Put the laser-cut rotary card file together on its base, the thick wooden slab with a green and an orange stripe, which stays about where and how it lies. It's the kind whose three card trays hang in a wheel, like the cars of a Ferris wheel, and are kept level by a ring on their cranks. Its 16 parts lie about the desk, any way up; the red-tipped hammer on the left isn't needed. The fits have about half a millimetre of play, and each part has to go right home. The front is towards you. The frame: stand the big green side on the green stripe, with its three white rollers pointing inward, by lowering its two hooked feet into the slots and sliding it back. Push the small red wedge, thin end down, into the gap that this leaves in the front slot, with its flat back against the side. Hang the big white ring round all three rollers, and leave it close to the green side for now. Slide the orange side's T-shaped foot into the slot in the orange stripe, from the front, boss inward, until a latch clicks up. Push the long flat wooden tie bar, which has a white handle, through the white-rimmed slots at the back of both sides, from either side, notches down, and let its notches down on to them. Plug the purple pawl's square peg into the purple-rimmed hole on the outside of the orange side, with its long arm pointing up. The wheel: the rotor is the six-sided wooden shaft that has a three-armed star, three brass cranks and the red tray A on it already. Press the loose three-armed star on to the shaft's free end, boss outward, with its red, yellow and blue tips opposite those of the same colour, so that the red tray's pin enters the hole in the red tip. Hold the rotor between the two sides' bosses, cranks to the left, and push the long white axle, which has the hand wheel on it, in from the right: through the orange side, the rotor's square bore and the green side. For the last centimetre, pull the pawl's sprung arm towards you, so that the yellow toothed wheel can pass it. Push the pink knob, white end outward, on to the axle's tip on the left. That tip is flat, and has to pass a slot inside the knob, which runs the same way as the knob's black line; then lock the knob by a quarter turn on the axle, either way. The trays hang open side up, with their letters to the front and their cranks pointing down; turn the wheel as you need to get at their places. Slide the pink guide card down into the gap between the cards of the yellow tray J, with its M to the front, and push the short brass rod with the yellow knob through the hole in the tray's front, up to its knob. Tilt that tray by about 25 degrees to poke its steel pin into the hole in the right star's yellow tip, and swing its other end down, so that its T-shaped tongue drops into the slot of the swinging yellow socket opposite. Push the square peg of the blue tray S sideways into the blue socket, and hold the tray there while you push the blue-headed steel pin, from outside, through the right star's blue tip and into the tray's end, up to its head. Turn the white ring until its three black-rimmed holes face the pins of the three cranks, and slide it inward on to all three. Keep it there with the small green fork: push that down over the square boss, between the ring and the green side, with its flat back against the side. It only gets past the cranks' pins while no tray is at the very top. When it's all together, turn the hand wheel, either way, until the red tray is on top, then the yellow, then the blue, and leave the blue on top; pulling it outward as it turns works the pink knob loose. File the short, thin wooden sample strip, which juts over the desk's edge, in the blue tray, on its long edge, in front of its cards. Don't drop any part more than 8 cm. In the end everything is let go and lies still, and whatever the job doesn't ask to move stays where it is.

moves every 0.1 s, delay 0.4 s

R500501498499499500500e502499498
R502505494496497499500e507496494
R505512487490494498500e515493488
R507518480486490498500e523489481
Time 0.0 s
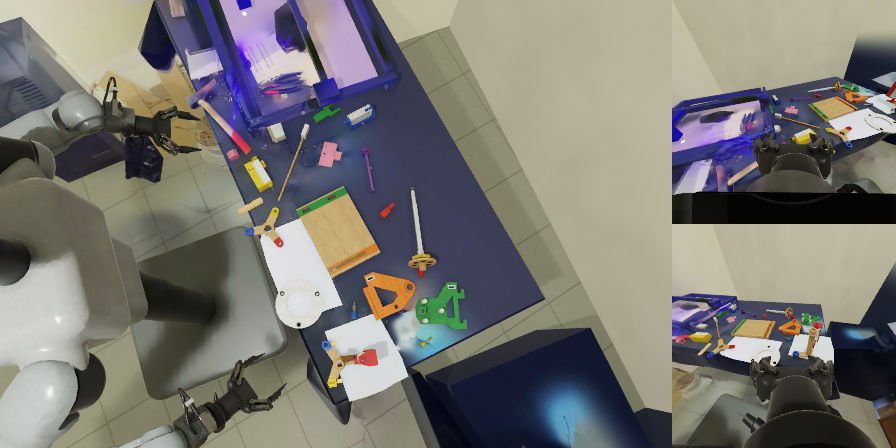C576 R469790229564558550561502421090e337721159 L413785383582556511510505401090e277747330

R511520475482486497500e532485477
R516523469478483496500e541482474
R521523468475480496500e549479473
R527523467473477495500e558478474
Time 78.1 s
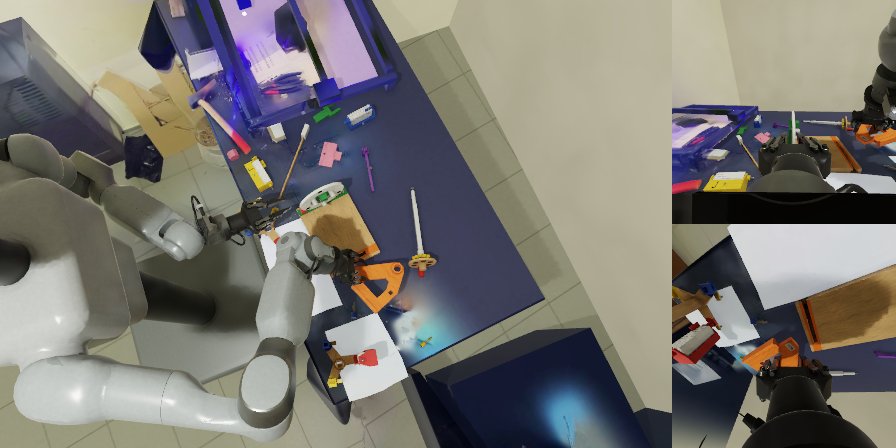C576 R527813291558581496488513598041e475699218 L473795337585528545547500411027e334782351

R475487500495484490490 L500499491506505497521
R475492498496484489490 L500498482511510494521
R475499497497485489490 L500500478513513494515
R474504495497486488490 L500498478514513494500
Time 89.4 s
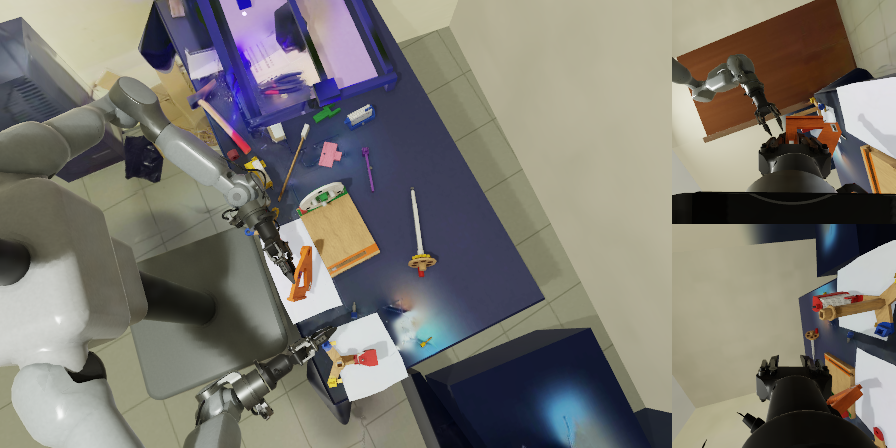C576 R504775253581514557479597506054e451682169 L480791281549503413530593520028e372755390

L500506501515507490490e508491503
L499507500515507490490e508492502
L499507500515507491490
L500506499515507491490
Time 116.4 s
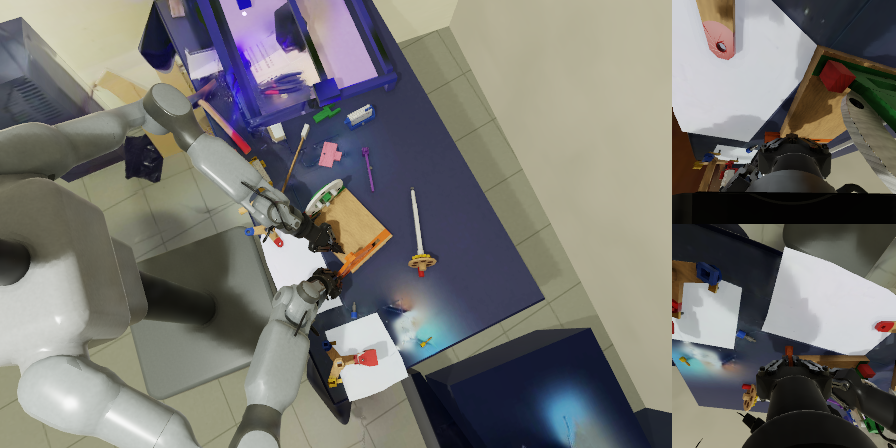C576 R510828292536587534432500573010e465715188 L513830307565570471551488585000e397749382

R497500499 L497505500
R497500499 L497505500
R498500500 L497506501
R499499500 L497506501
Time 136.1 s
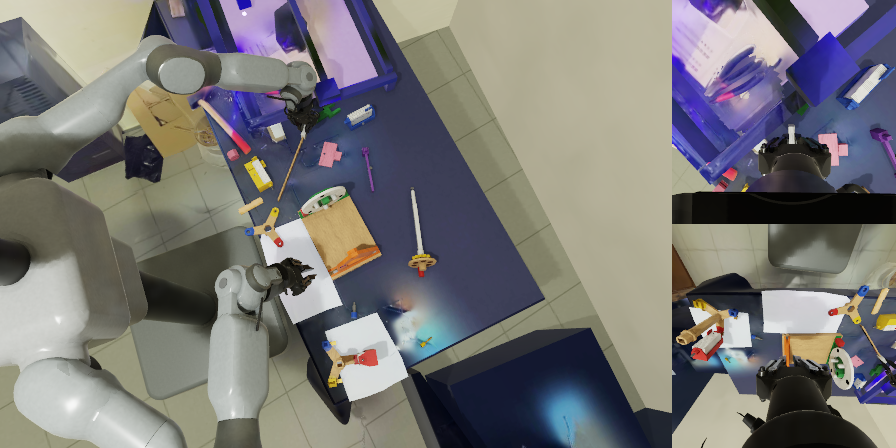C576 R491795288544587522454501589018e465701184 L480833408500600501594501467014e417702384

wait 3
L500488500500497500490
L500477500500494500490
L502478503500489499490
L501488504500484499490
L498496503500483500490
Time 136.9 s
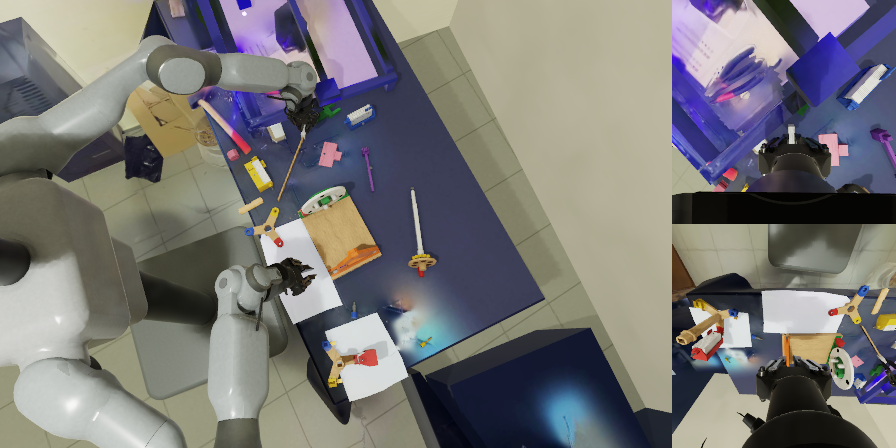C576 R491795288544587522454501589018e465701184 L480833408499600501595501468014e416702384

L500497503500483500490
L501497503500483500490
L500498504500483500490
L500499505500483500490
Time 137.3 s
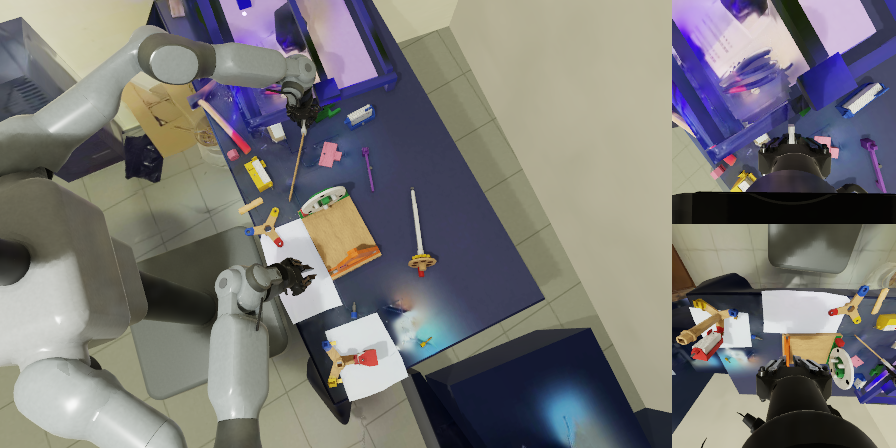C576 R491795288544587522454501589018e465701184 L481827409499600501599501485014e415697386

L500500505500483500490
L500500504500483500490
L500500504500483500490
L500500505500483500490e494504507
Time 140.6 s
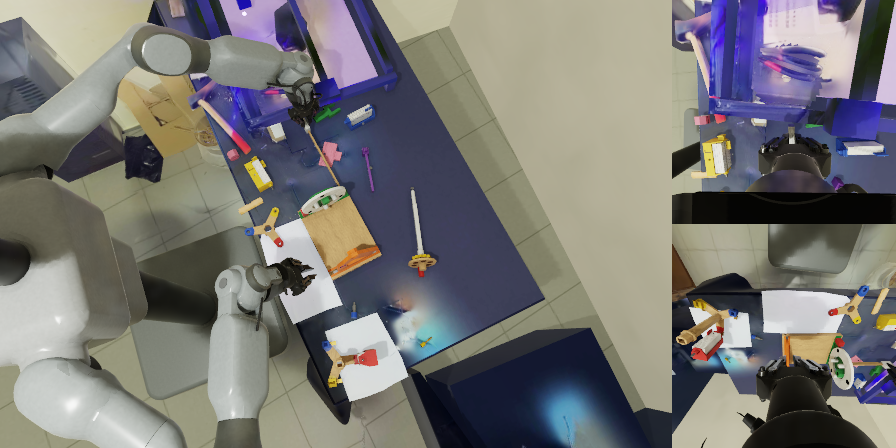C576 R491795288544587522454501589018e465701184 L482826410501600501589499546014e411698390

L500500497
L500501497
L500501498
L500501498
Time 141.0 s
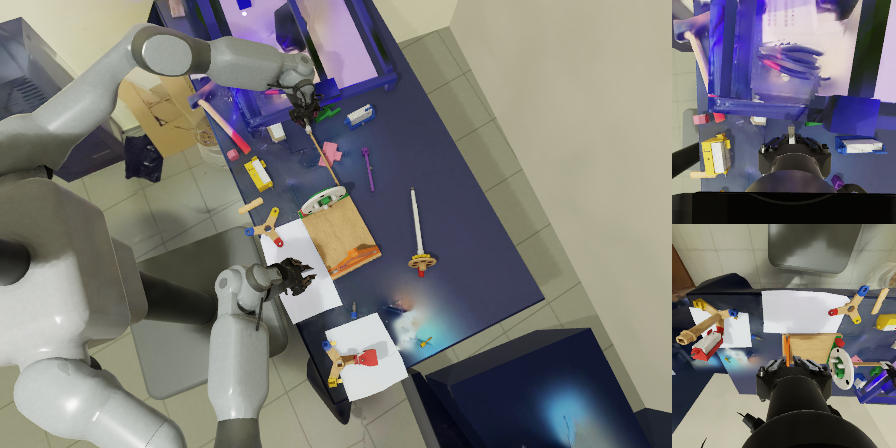C576 R491795288544587522454501589018e465701184 L483826409501600501589499546014e411698389

L500501498
L500501498
hold
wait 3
L506501487
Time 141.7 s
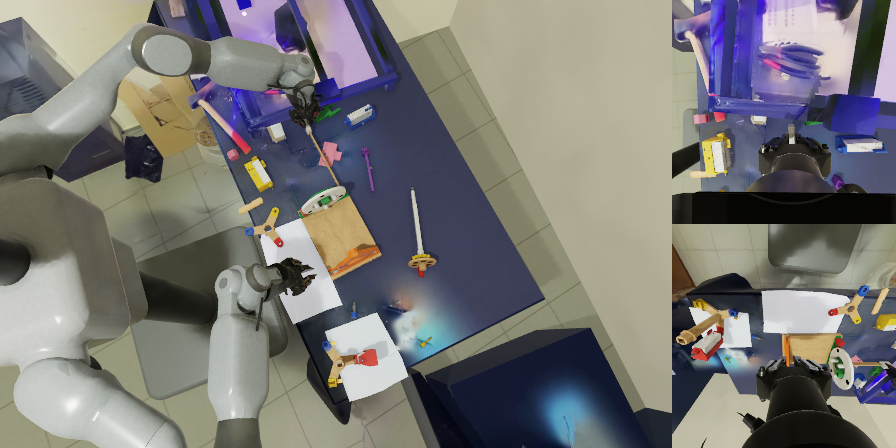C576 R491795288544587522454501589018e465701184 L483826409501600501589499546014e412697389

L513500473
L512500476
L512500478
L514500475
L512499478
L512499479
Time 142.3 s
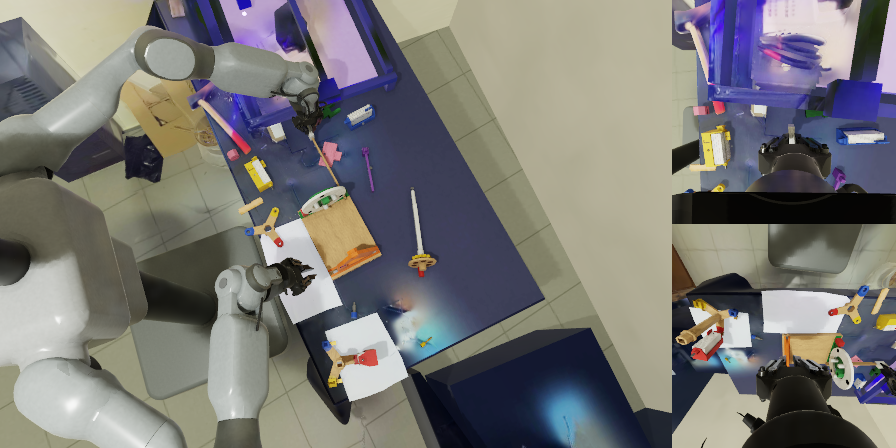C576 R491795288544587522454501589018e465701184 L486826402500600502589499545014e414697387

L513499475
L512499477
L512500479
L514500475
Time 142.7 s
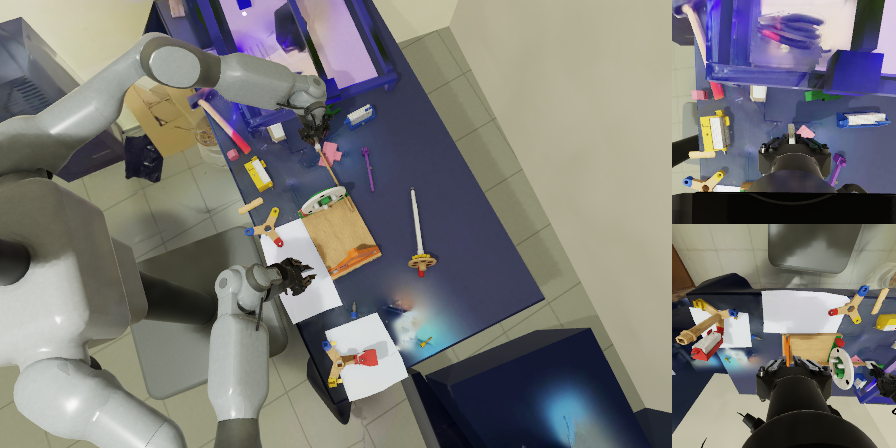C576 R491795288544587522454501589018e465701184 L490826394500600502589499545014e417698383

L512500477
L510499481e504509494
L510500481499499501490e504511494
L512500477
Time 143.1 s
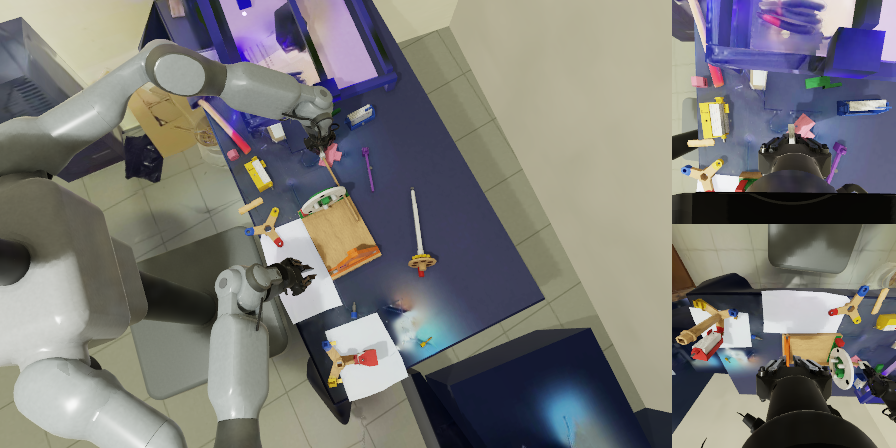C576 R491795288544587522454501589018e465701184 L496826383500600502589499545014e421699379

L508500488
L505500492
L505500492
L506499489
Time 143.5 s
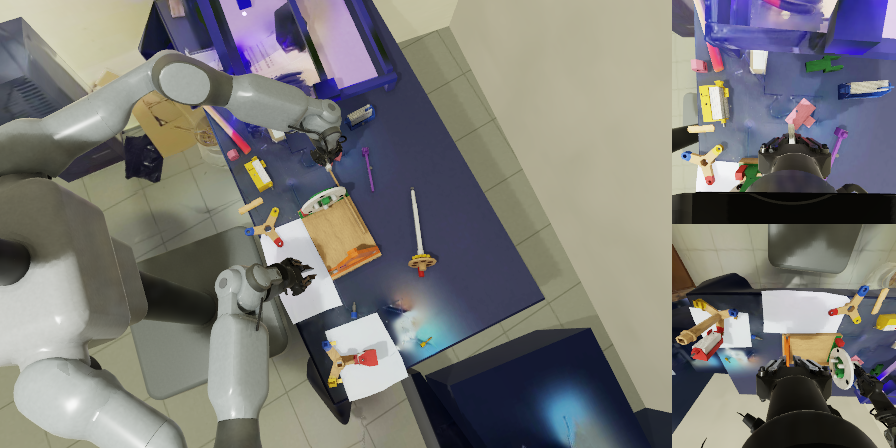C576 R491795288544587522454501589018e465701184 L499826376500600501589500545014e423701375

L505499492
L504500494e499507500
L504500494e499508501
L503500494
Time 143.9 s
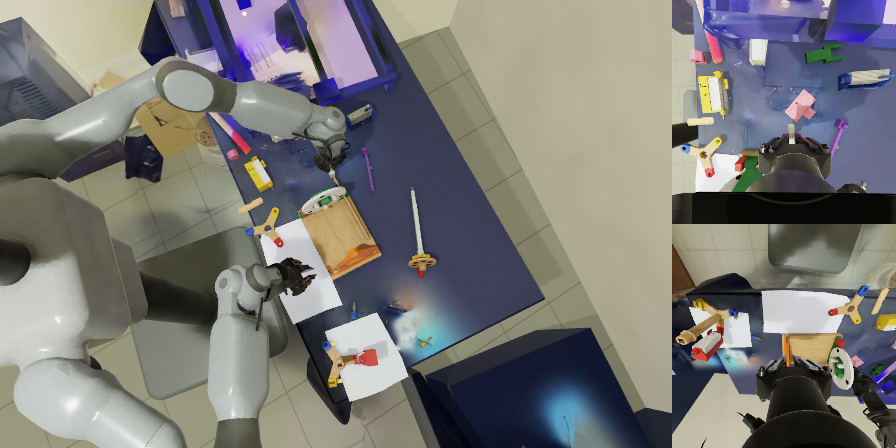C576 R491795288544587522454501589018e465701184 L502826371500600501589500545014e425702373

L502500496
L503499496
L503499496
hold
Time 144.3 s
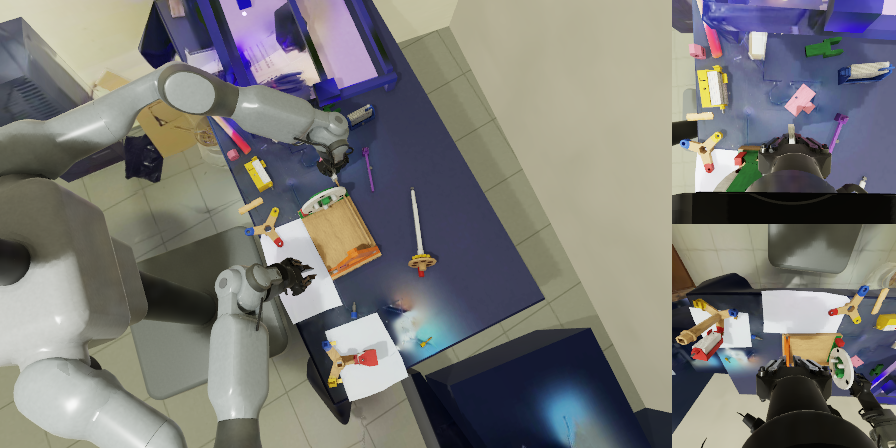C576 R491795288544587522454501589018e465701184 L503826368500600501589500545014e425704371

Le498504503
Le498504503
hold
hold
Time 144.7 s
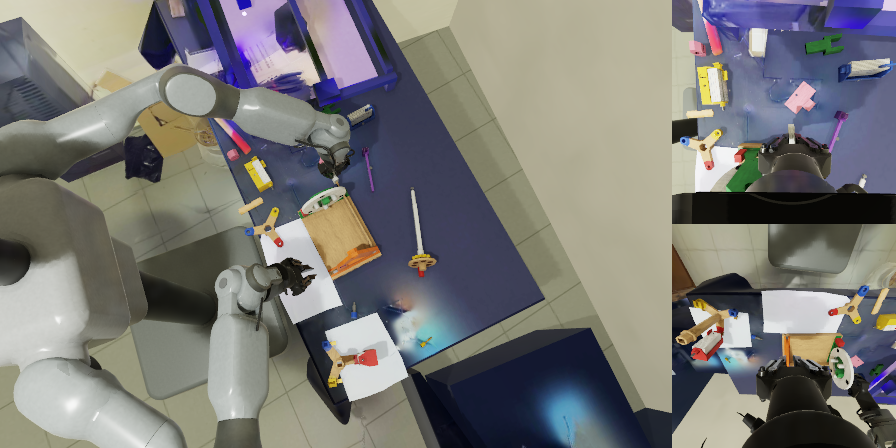C576 R491795288544587522454501589018e465701184 L504826367500600501589500545014e426705371

hold
hold
hold
hold
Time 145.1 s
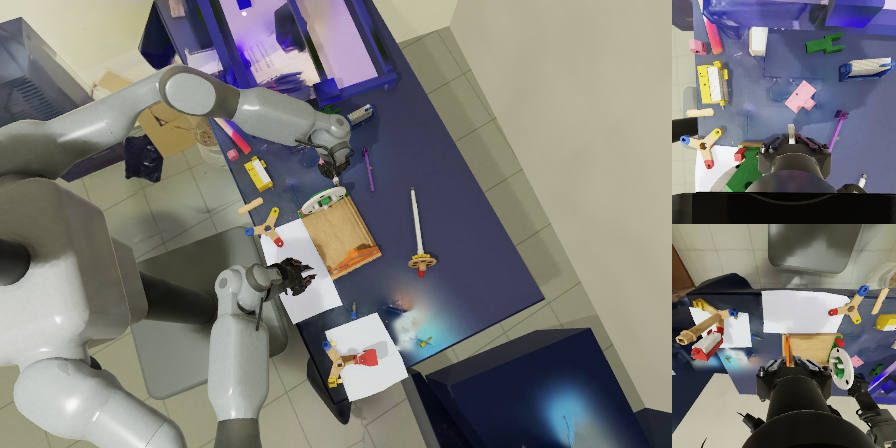C576 R491795288544587522454501589018e465701184 L504826366500600501589500546014e425705371

hold
hold
L501500498501501500490
L502499496
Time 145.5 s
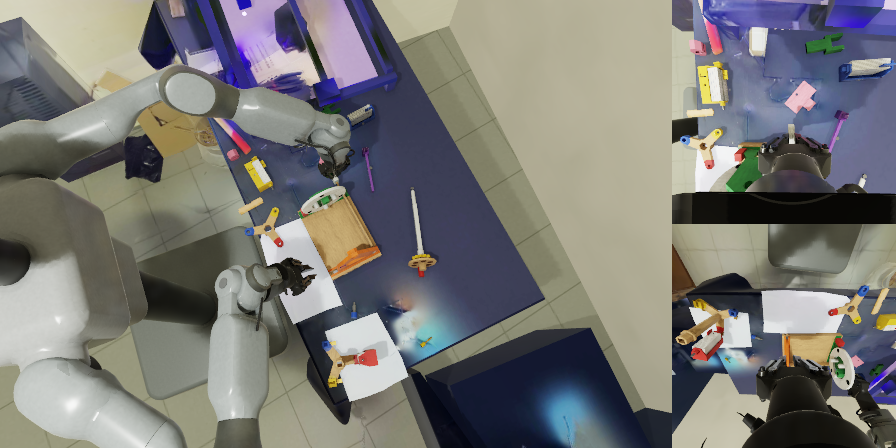C576 R491795288544587522454501589018e465701184 L504826367500600501589500546014e425705371

L502499494501501501490
L502499495
L502500495501499500490
L502500495500500500490
L502500495500502500490e498505502
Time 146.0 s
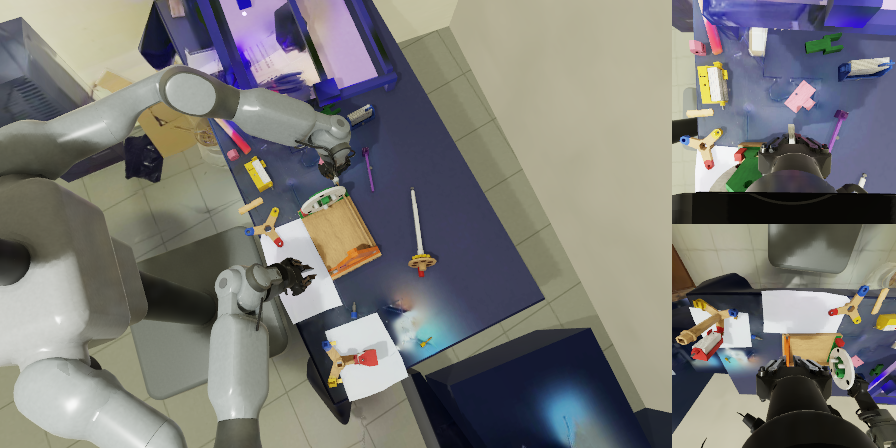C576 R491795288544587522454501589018e465701184 L505826366499600502589500545014e426705371

L502500497e498506503
L502500495
L501500497499499500490
L500500497
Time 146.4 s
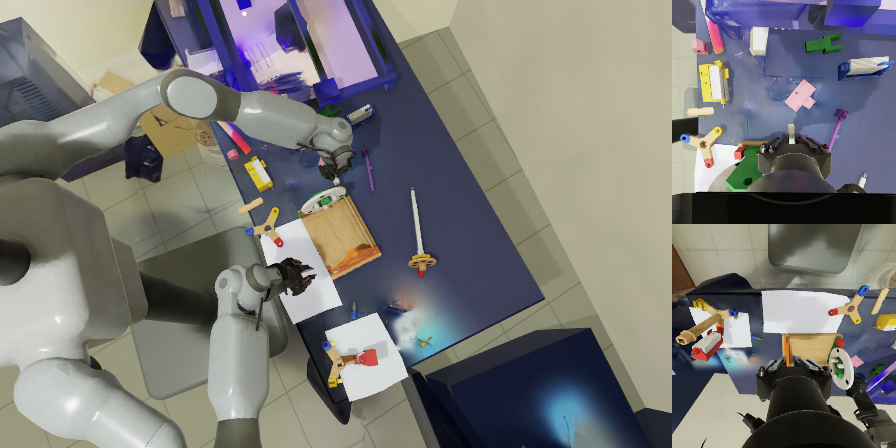C576 R491795288544587522454501589018e465701184 L505826365499600503589500545014e426706370

L501500497
L502501497500502499490
L502500496500501499490
L500500496
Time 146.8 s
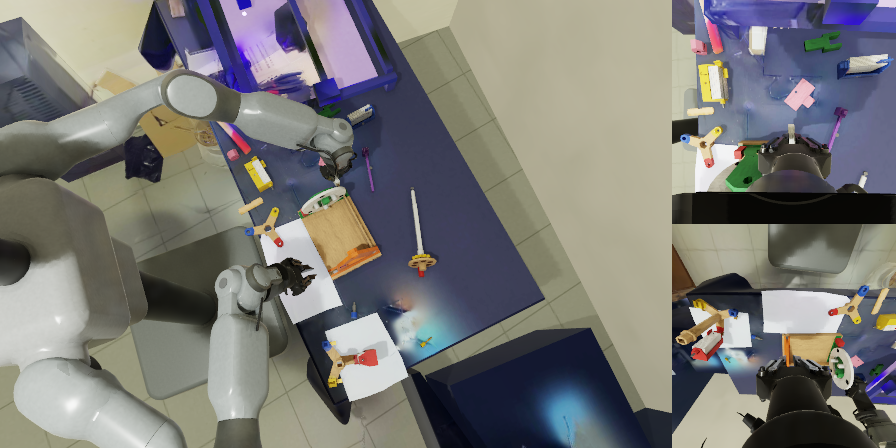C576 R491795288544587522454501589018e465701184 L505826365499600502589500545014e426707370

L500500497
L500500498e499504501
L500500498
L500500497
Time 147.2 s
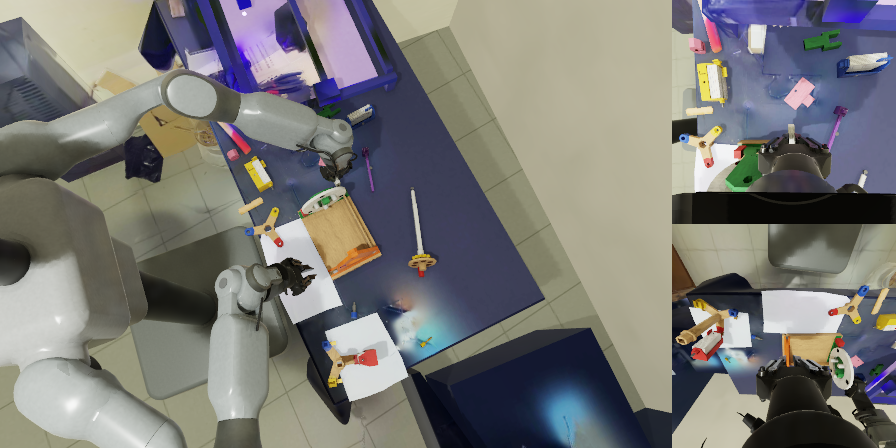C576 R491795288544587522454501589018e465701184 L506826364499600502590500544014e426707370

L500500498
hold
hold
L503500494497500499490
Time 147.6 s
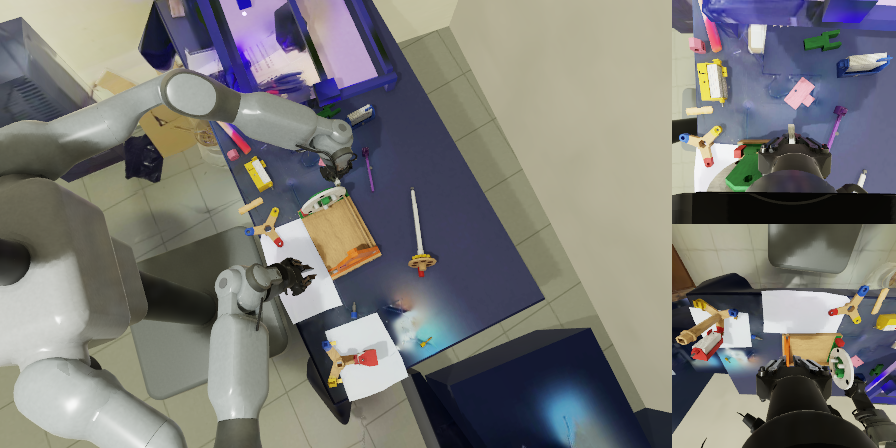C576 R491795288544587522454501589018e465701184 L506826364500600502590499545014e425708371

L505500490494500498490
L505500491494500498490
L504500492495500498490
L503500493496500498490
L503500493496500498490
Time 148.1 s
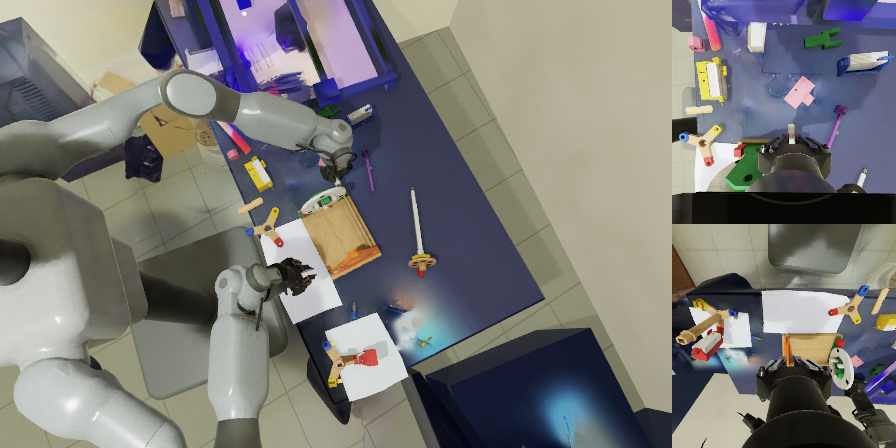C576 R491795288544587522454501589018e465701184 L506826363500600500590500544014e425708371

L503500494497500498490
L502502495e497507503
L501505496500500500490e499509500
L501506497
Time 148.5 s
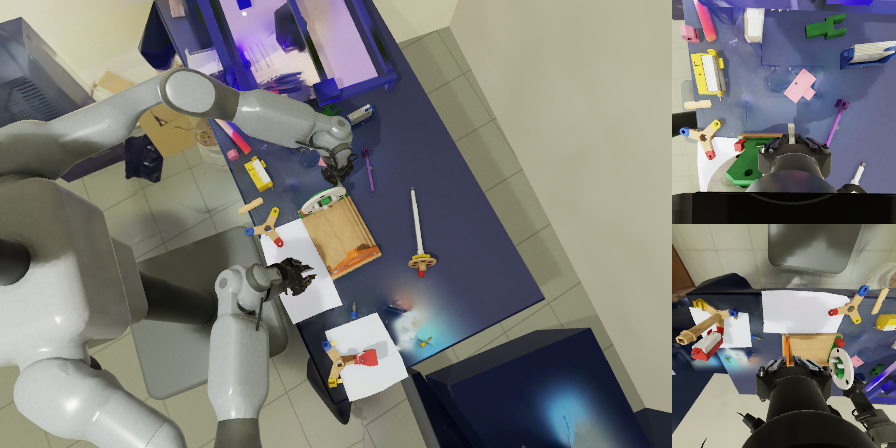C576 R491795288544587522454501589018e465701184 L508826361503600494590500544014e424709372

L500505498
L500505498
L500505498
L500505498
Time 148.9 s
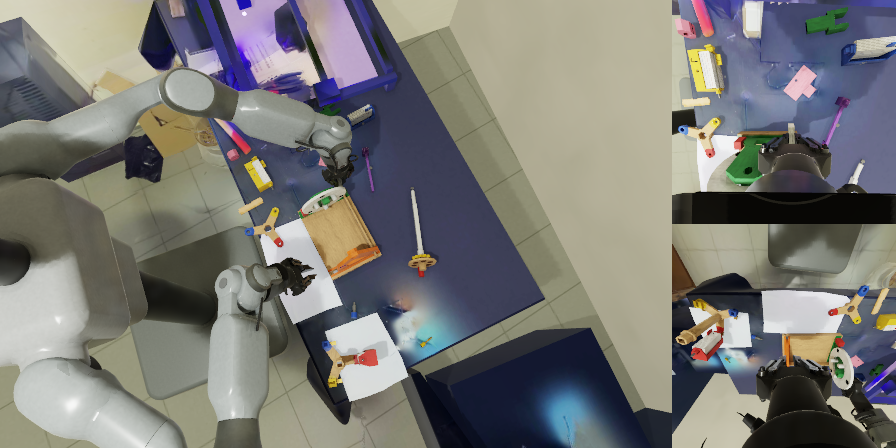C576 R491795288544587522454501589018e465701184 L508826359504600493589500545014e424711373

L500505498
L500505498
L500505498
L500505498
L500505498
L500505498
L500505498
L500505498
L500505498
L500502498
L501500497
L501500496
L501501497
L501503498
L500505499
L500505499
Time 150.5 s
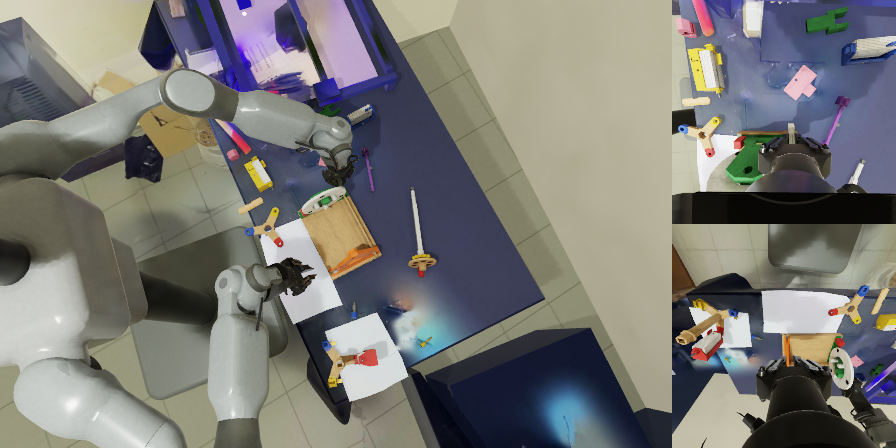C576 R491795288544587522454501589018e465701184 L508826359504600493589500545014e424711373

L500504499
L500502499
hold
hold
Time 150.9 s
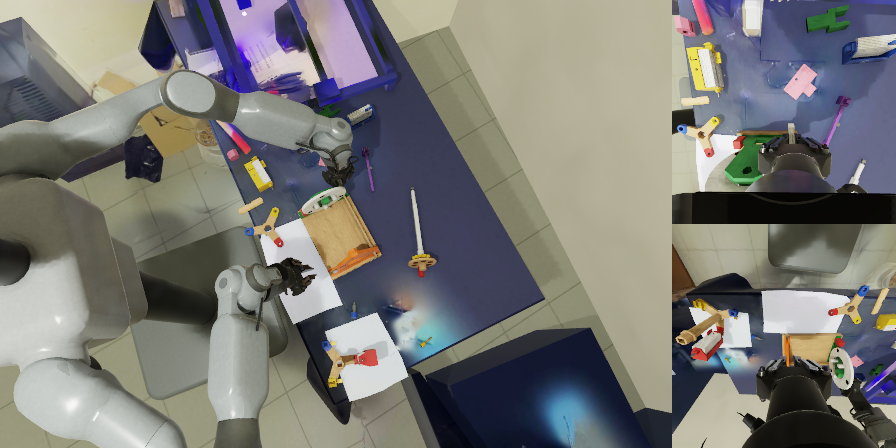C576 R491795288544587522454501589018e465701184 L508827359504600493589500545014e424712372

hold
hold
hold
hold
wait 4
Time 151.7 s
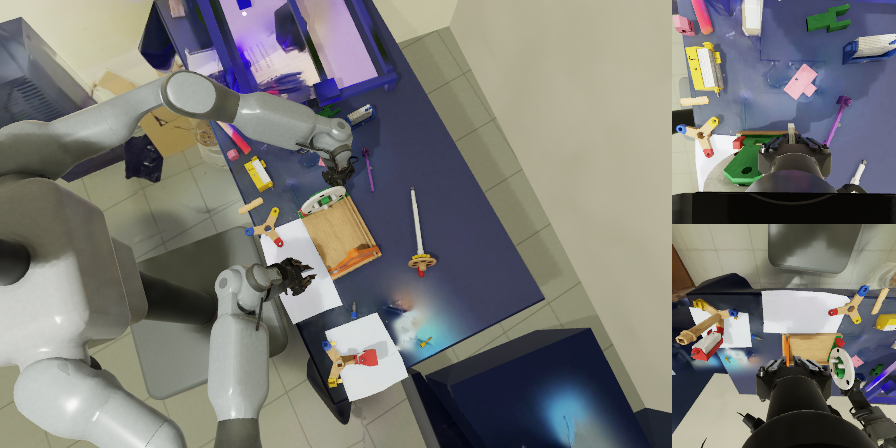C576 R491795288544587522454501589018e465701184 L508827359504600493589500545014e424712372

hold
L500501499500500500514
L499500500
L499500500500500500506
L500498502
L501498504
L501498504
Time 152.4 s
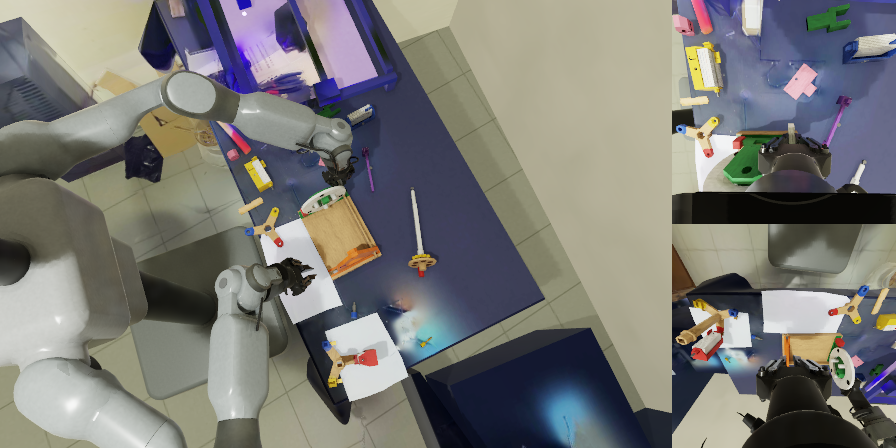C576 R491795288544587522454501589018e465701184 L508828358504600493590500544023e424712372

L501498504
L501498503
L500485503
L499472503
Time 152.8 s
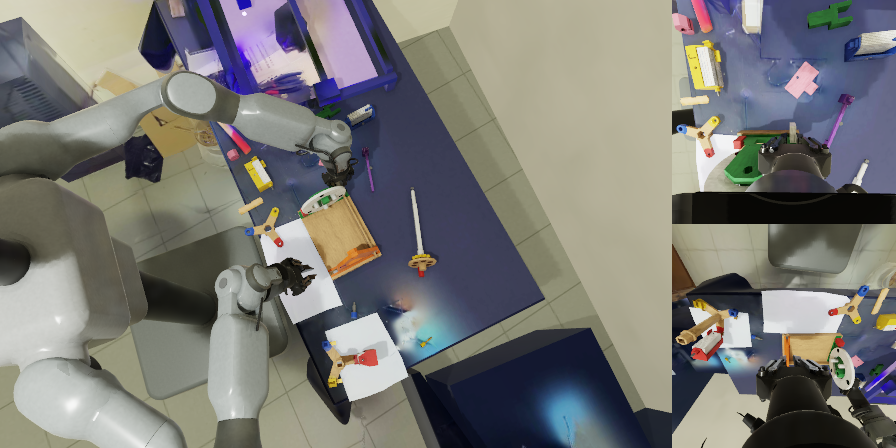C576 R491795288544587522454501589018e465701184 L508828358504600493590500544022e424712372

L500464503
L499465500
L499481498
L500494498
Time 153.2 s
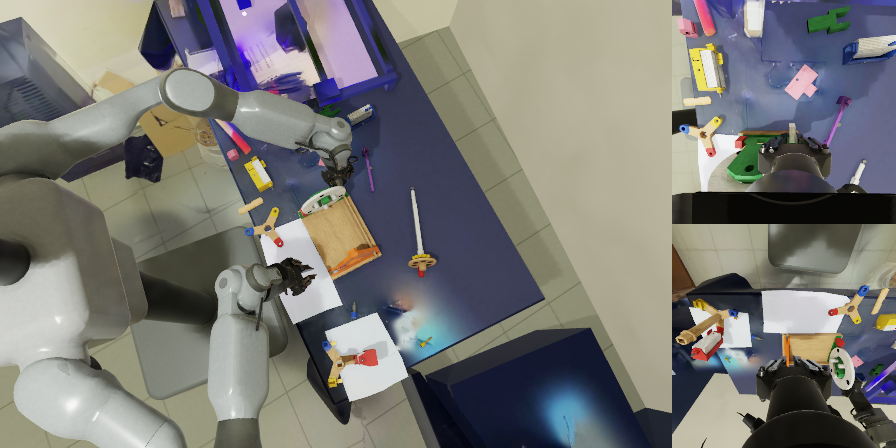C576 R491795288544587522454501589018e465701184 L508822360504600493589500545022e423709374

L497502498
L498502499
L498501499
hold
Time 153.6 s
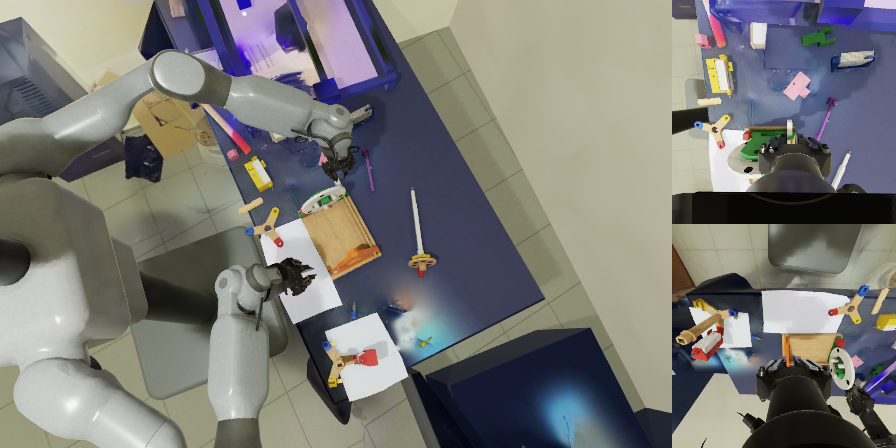C576 R491795288544587522454501589018e465701184 L508813360504600493589499545022e422702377

hold
hold
hold
L503502506498494496507
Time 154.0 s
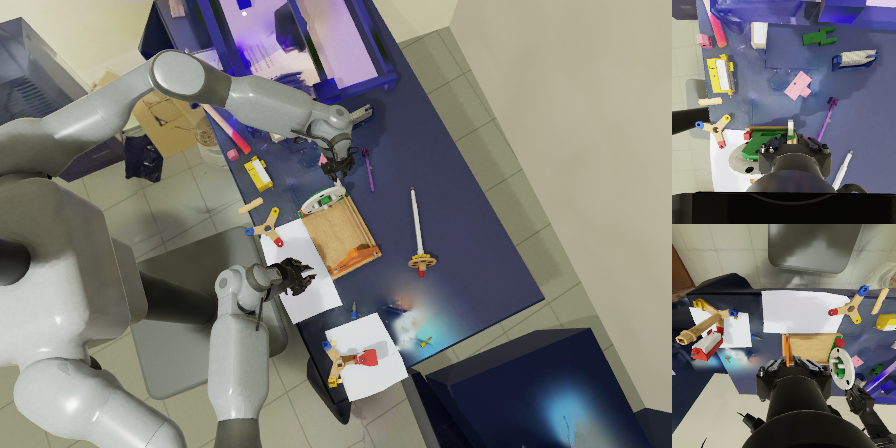C576 R491795288544587522454501589018e465701184 L508813360504600493590500545022e422702377

L506504511495489491507
L504506514493487490505
L503506510493487490500
L505505508493487489500
L505505508493487489500
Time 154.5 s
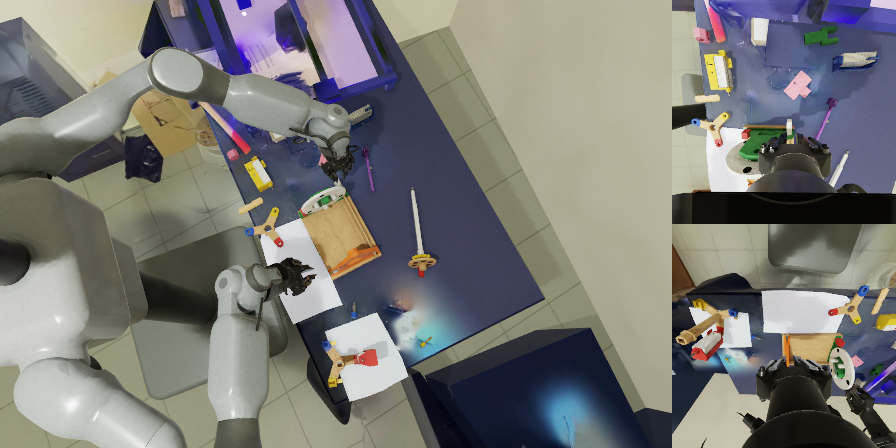C576 R491795288544587522454501589018e465701184 L509814361509599492587497550025e419703380

L504505509494488490500
L504505508494488490500
L505505509493487489500
L505505509493487489500
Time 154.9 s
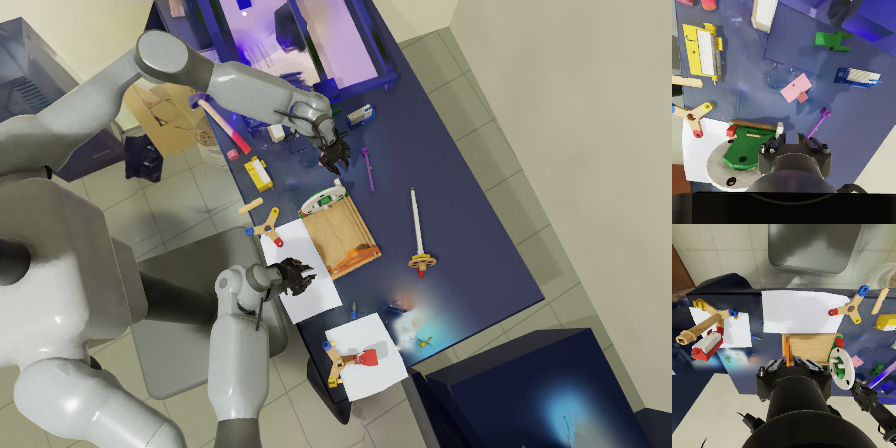C576 R491795288544587522454501589018e465701184 L512816368527595486574489567028e409708391

L505505510493487489500e481513510
L506504509493488489500e482513508
L505505512494488489500
L505506511494487489500
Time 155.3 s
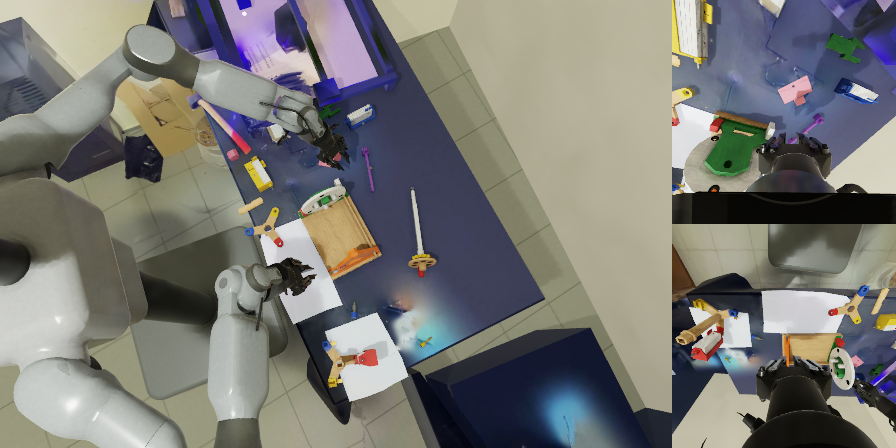C576 R491795288544587522454501589018e465701184 L514818373544589485557485581028e399715397

L505505511494487489500
L505505510493487489500
L505505512493487489500
L505505512494487490500
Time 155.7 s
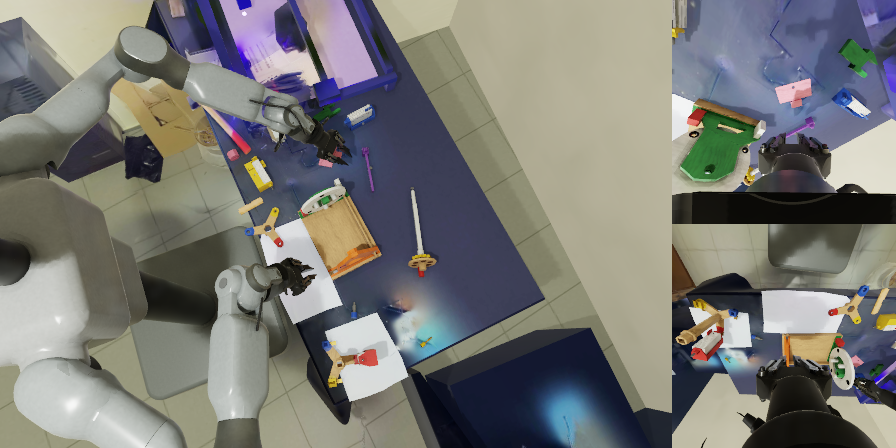C576 R491795288544587522454501589018e465701184 L517820379562577489536485592028e391723401

L505505512494488491500
L504504511495490492500
L504504509496491493500
L503501503498495496500
